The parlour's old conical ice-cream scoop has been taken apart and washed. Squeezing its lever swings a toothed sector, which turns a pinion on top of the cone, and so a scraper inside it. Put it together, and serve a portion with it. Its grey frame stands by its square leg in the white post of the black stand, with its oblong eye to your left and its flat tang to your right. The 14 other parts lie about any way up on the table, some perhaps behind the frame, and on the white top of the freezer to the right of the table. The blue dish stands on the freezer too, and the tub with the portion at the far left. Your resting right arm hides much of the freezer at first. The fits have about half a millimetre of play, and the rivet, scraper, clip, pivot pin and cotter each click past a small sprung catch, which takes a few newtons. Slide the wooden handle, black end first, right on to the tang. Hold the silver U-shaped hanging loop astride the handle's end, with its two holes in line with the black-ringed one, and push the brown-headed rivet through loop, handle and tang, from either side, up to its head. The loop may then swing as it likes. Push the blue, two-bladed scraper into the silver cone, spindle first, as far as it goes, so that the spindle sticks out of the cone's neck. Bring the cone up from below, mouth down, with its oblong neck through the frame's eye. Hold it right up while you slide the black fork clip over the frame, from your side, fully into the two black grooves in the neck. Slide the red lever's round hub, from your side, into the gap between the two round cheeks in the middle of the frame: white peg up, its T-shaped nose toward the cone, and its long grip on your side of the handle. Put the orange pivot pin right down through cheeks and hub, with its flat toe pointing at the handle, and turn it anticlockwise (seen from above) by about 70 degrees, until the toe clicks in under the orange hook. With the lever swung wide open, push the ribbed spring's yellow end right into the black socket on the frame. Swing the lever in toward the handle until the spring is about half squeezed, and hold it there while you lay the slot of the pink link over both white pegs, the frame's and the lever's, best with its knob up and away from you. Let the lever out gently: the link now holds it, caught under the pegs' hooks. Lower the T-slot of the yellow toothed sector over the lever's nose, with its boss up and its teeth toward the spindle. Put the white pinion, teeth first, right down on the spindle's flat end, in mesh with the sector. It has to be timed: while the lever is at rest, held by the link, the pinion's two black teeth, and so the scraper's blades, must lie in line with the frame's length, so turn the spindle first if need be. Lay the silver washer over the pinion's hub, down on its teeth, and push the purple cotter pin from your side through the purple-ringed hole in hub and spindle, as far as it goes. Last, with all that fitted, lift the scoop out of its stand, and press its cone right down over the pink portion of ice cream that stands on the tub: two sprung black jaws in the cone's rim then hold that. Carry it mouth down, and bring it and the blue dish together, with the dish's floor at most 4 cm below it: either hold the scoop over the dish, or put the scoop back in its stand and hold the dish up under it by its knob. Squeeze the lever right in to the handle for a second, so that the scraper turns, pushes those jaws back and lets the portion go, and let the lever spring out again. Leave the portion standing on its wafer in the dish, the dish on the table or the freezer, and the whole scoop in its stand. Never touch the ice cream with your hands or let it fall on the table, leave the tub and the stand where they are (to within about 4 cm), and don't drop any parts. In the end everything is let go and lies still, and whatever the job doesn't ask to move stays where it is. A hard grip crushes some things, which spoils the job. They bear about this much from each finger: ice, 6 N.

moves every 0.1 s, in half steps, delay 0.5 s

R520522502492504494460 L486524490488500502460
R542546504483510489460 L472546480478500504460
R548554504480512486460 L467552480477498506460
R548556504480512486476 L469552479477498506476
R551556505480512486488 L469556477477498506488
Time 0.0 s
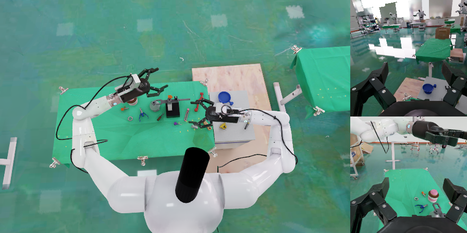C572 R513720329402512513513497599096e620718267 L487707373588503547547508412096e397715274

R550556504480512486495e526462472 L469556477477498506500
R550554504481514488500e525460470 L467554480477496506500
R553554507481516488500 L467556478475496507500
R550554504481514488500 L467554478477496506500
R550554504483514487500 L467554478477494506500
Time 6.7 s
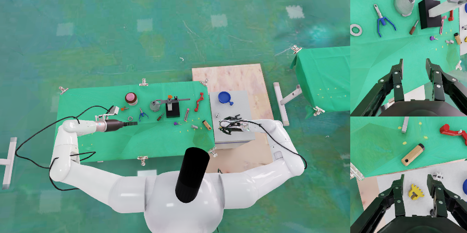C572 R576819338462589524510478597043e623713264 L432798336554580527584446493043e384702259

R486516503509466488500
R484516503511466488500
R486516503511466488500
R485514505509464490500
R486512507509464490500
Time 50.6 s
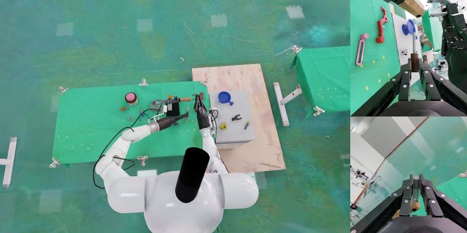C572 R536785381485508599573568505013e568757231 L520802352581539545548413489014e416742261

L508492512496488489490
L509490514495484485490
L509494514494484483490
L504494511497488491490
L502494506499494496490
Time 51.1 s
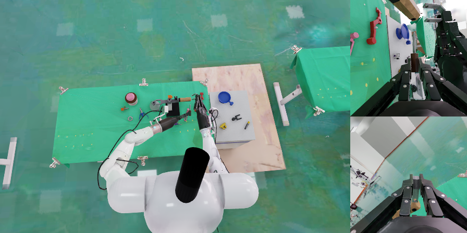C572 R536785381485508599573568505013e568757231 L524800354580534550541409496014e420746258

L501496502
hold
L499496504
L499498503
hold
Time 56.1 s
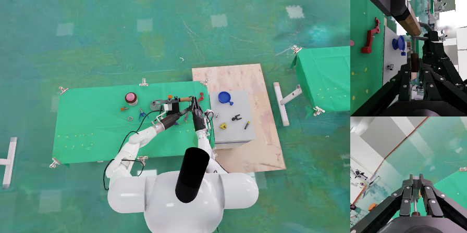C572 R531791380486508599573568505013e568758236 L525799363577528558532405503014e426748258

L499500509
L500500511
L500500511
L500502511
L500502511
L500500511500502500490
L499500509
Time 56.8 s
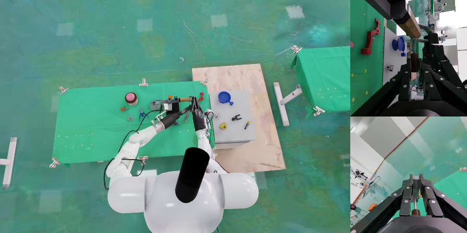C572 R531791380486508599573568505013e568758236 L525799364577528558532405504014e426748259

L499500509
L500500511
L500500511
L500500511500502500490e498492520
L499500509e498490520
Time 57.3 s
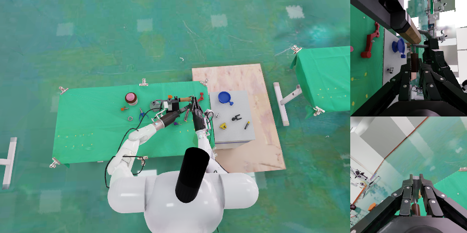C572 R531791380486508599573568505013e568758236 L524799367577528558532405503014e428747262

L501500508
hold
hold
hold
hold
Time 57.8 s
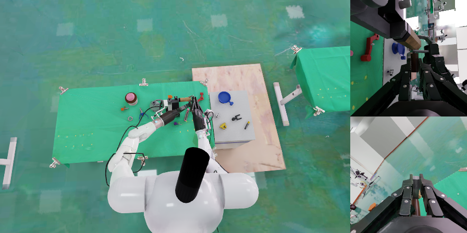C572 R531791380486508599573568505013e568758236 L524799370577528557532405503014e428746266

R500500500502500499514 L500502500501500502514
R500500500502500499510 L500502500501500502510
R500500500500500500507 L500500500500500500507
hold
hold
hold
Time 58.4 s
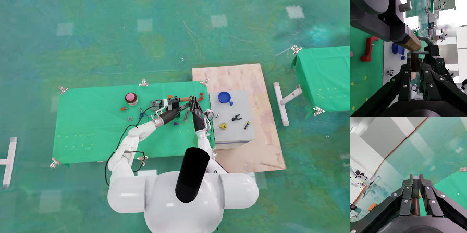C572 R531791380487507599573568505014e568758236 L524799370577528557532405503015e428746267

hold
hold
hold
hold
R501498491 L492498496
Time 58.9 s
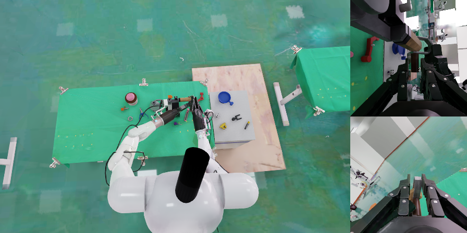C572 R531791380486507599573568505022e568757236 L524799370577528557532405503023e428746267

R502498482 L484494491
R505500466 L472492482
R508498457 L464492477
R505500471e521496488 L461500480492510507540
R501500491e519498506 L461508486483520517540
L447516493483520525540
R498496501 L432530488482516528535
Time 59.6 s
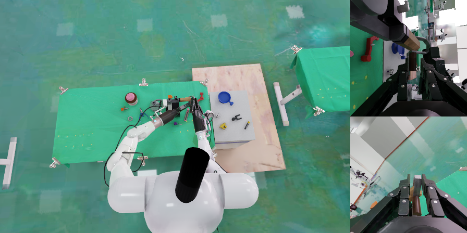C572 R531791377487507599573569505022e569757234 L522797369578527557532405502023e424743267

L455524486487510517523
L454520495491506516511
Re514498514 L444534486486506522500
Re516498516 L439530494489506523500
L440530492490504520500
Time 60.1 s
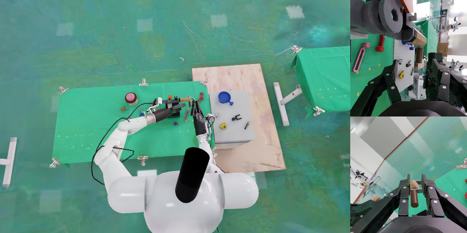C572 R532791373487508599573568504022e572756232 L510800364579545542545411511077e414733274

L437536489489502523500
L429538491490502525500
L433532492491504522500
Re514498516 L433536490489500523500
Re515498518 L433538490490500525500
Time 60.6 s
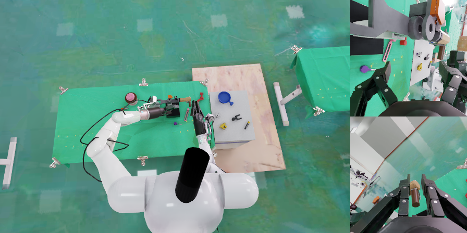C572 R532791373486507599573568505022e573756233 L498806362572561533559421517088e409722282

L460522495495502515500
L458522496495500515500
L448532491494500519500
L436536493493500524500
L462522494495500515500
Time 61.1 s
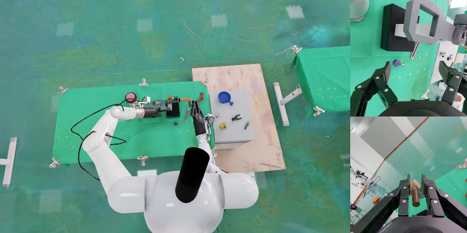C572 R532791373486507599573568505022e574756234 L481815360558578526574437524088e407714287

Re512498517 L462524494496500514500
Re513498519 L446534492495498521500
L435540491494498525500
L439536496494500525500
L439540496494500525500
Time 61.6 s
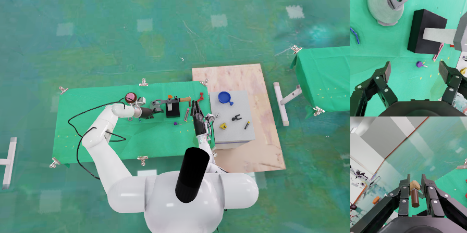C572 R532791373486507599573568505022e575756235 L469822359546586522582450527088e409710291

L443536495496498525500
L451534494496498525500
Re510498518 L461530497497500522500
Re510498518 L470524500500500517500
L470520500499500515500
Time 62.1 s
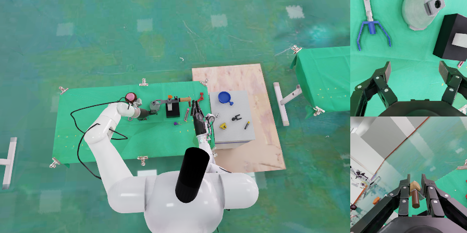C572 R532791373487507599573568505022e577756237 L454831358527595518590469531088e412708294

L481514500500500511500
L489512500500498511500
L487514500500498513500
L494512500500502513500
Re508498516 L492512501500502513500
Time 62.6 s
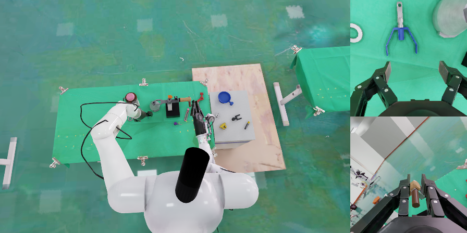C572 R532791373487507599573568505022e578755239 L443838357509598516593486534088e418708298

Re508498516 L492512501500500511500
L491512499500500511500
L489510498499500509500
L495506498
L497502499
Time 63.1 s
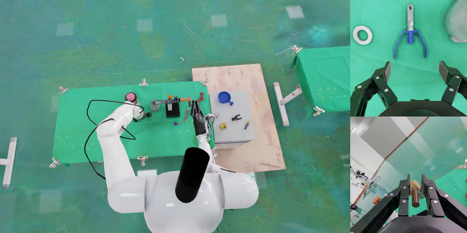C572 R531791373487508599573568505022e579755239 L441841357499599516593495536088e423709301

hold
hold
hold
hold
hold
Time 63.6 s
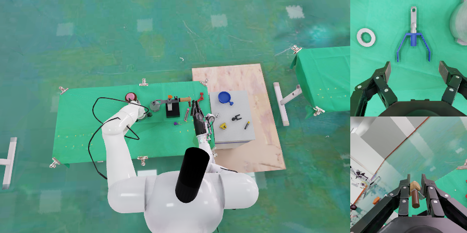C572 R532791373486507599573568505022e579755240 L439843357494598516593500536088e427710302

L498514501
L499522503
L503522503
L506516504
L503514503
L503512503
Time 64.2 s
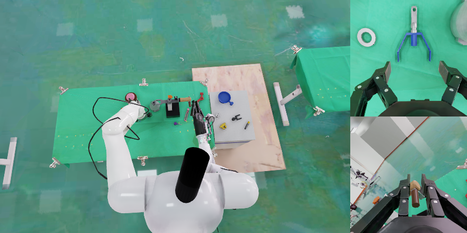C572 R532791373486507599573568505022e580755241 L439844357493598516594501535088e428710302

L504512505
L504514505
L504510505
L505504502502500499460
L505500502502500499460
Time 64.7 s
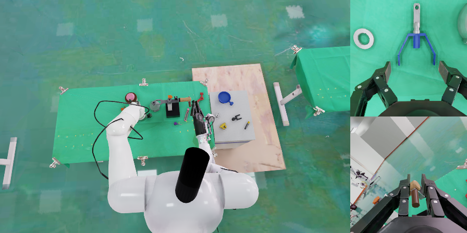C572 R532791373486507599573568505022e580755241 L438848357493599516593501536088e431714302

L500500500500500500460
L496500501500500500460
L498500501500500500460
L503500501500498500460
hold
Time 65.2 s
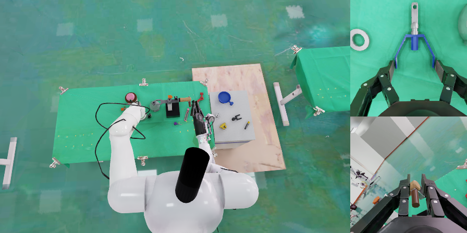C572 R532791373486507599573568505022e580755241 L439850358493598516593500535071e433716301

hold
hold
hold
R490496472504496501500 L502492499502498489490
R481492445507492502500 L506484498503494478490
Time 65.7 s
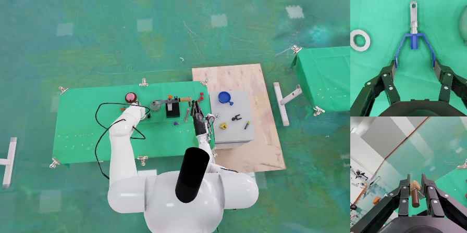C572 R532791373486507599573568505022e580755240 L439850358493598516593501536071e432716301

R475496430506488500500 L494482500502490476490
R476504432503488501500 L500482500504490475490
R476514432501488502500 L507482495504490475490
R474520433499486503500 L504480494505492477490
R471526436496484501500 L509480497507492476490
R468530439494484502500 L511480494508490474490
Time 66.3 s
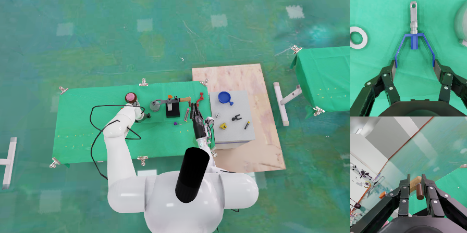C572 R528789365482503598571569511022e581754238 L440848358504598517592489538071e424715298

R467532442492484503500 L510482492507490476490
R460534446492482501500 L510480492507490476490
R457536450492482501500 L516478492508492476490
R455538452492482501500 L514480491509490478490
R447536459492480501500 L518480490511490477490
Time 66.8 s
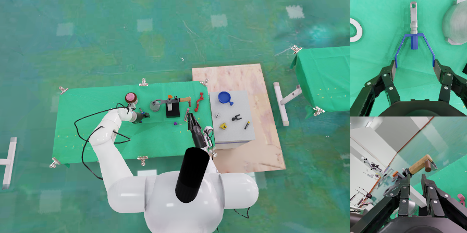C572 R522794349470504595568571518022e586753233 L443843356525594523584467543071e411716289

R441534466490478501500 L519478489511490477490
R443532469490478501500 L517480488509490478490
R439530477492478503500 L521478488511490477490
R433526484492478503500 L524478485511488477490
R428522489492478503500 L522480484510488480490
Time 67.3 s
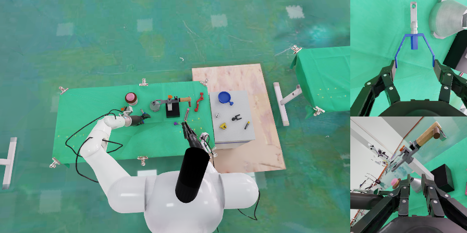C572 R511803336455510589563574523022e588752234 L448838354542585533572447545071e403720277

R427516498491478503500 L530474483513486476490
R427514509491478503500 L538470480516484473490
R451504511494484502500 L525482481509488482490
R479502505500494500500 L536478481510488480490
R495502498 L548462481516484473490
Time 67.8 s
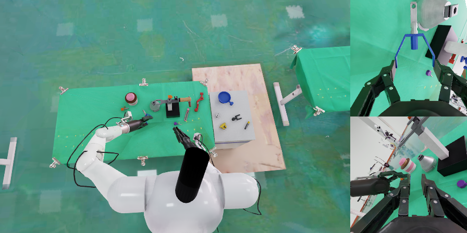C572 R495810331438516577556578528022e589752241 L454832351554571545555430545071e399727262

R496502495 L538482476508488480490
R496500495 L539480480509488484490
R496500495 L546464481514484480490
R497500497 L547480471508488480490
L544476476509486482490
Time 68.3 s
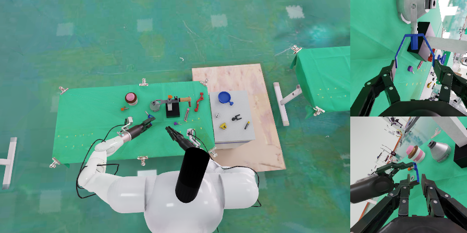C572 R485812333431518570552580530022e588752249 L463825346560553560534415540071e402734246

L546468480511484483490
L554476468509486482490
L533482484506490487490
L526484489503492490490
L521486488502492495490
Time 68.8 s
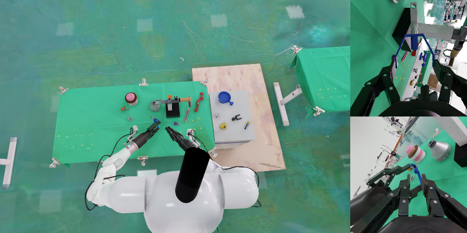C572 R485812332431518570551580530022e587752249 L472819341559537571517408534071e411742230

L527486486504494494490
L520490491502494495490
L514492493502496495490
L513492493502496495490
L513494493
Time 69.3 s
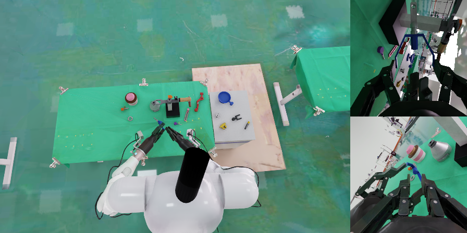C572 R485812332431518570551580531022e587752249 L482814335556528578504405531071e421747220

L514494493501498497490
L513492495501496497490
L509492497
L506498498e496500501
L500498500e492500507
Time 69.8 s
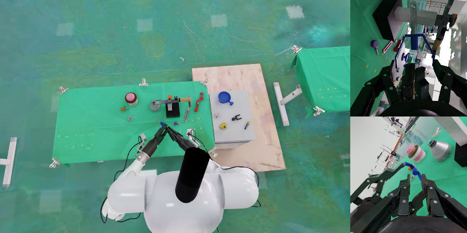C572 R485812332431518570551580530022e587752249 L486813333554524581499404529071e426748215

hold
hold
hold
hold
hold
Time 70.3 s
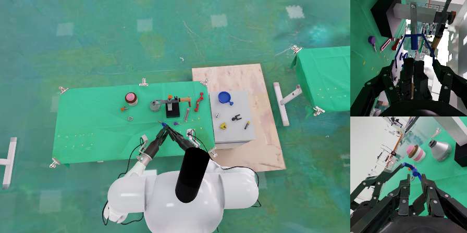C572 R485812332431518570551580530022e587752249 L488811332553523582497404529071e428748213

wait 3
R492502507
R486504514
R483504517498500501500
R486502515
R492502513
R493502511
R493504511
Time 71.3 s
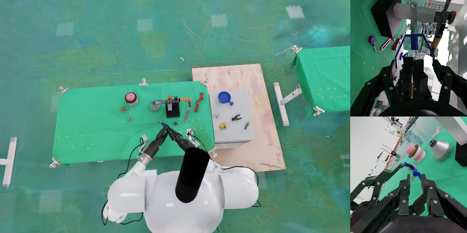C572 R483812333431518570551580530022e586752250 L488811332553523582498404529071e427748213

R491504512
R495504510
R498502505500500500479
R501502502500500500479
R500500500500500500489
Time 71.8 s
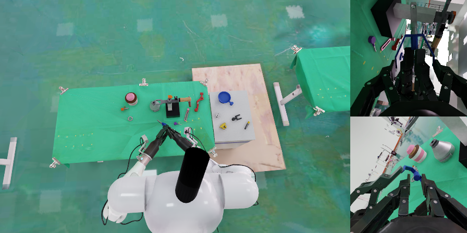C572 R480813336430518569551581530022e584753252 L488811332553523582498404529071e427748213

R500500500500500500490
R500500500500500500490
R500500500500500500490
hold
hold
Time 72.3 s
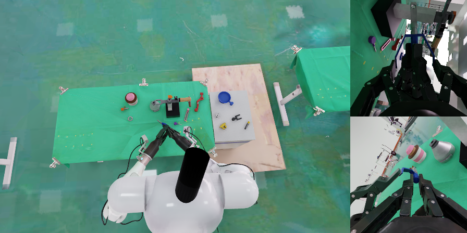C572 R480813337430518569551581529011e583753252 L488811332553523582498404529071e427748213

hold
hold
L500500500502500499514
L500500500502500499510
L501500502500500500507
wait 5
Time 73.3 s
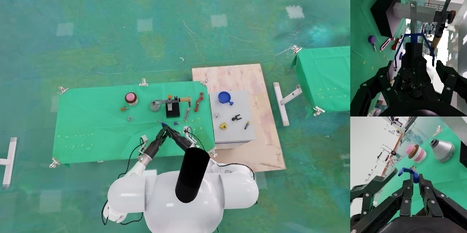C572 R480813337430518569551581530012e583753253 L488811332553523582498404528080e428748214

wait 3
L495498493
L491498486
L481494475
L475490466
L479492476506510511500
L483496489514520521500
L480498505516524528500
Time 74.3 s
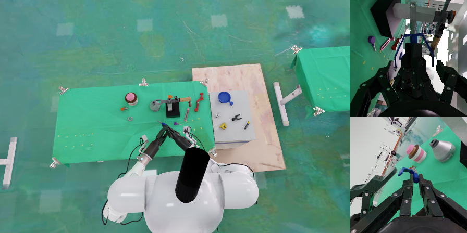C572 R480813337430518569551581530012e583753253 L487811331553523582498404528080e426747213

L481502507514522529500
L477500514516522528500
L475502519516522528500
L470504528514522529500
L469506532513522531500
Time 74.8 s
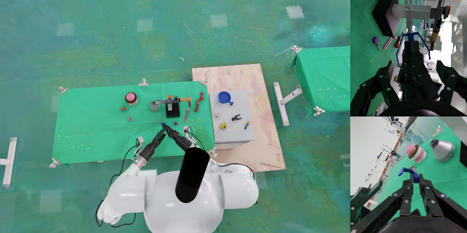C572 R480813337430518569551581530012e583753253 L482810327559524577512403521080e420744215

L465506540513520531500
L464508542513520531500
L464510547511520532500
L465510551511520532500
L466510553512518534500
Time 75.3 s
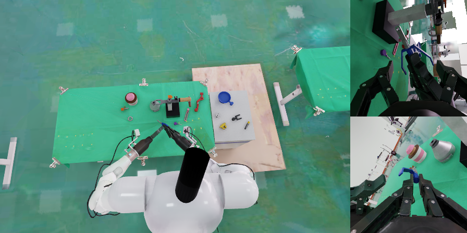C572 R480813337430518569551581530012e583753253 L475810333566530569539408503080e410741227

L466510553510518535500
L470512553509518533460
L469510557509518533460
L472516552508518533470
L473514554508518535489
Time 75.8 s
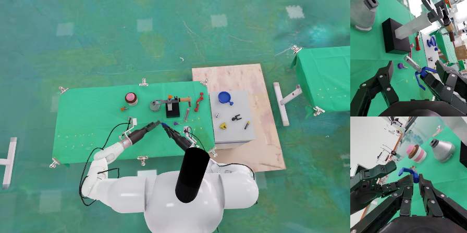C572 R480813337430518569551581530012e583753253 L467813346567542561562423485080e403736242

L474516552508518535500
L478514550508518533500
L483516548508518533500
L489518546508520533500
L491518541509520531500
